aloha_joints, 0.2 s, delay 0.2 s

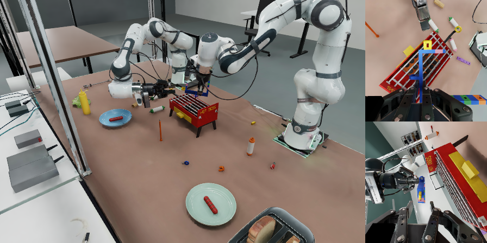R joints 4 57 30 -74 50 77 -12, 415 -51 245, -83 56 -1, -21 -33 -92, 43. L joints -23 0 -24 -127 -28 131 20, 323 72 239, -18 -32 -93, -71 -61 35, 8. Camera 1126 908 806, -53 -65 -55, -78 63 0
[-0.397, 0.006, -0.424, -2.222, -0.495, 2.286, 0.345, 0.10, 0.077, 0.997, 0.520, -1.300, 0.866, 1.351, -0.215, 0.51]

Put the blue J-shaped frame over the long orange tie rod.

[-0.394, 0.053, -0.419, -2.190, -0.497, 2.281, 0.371, 0.00, 0.077, 0.995, 0.519, -1.302, 0.866, 1.352, -0.215, 0.50]
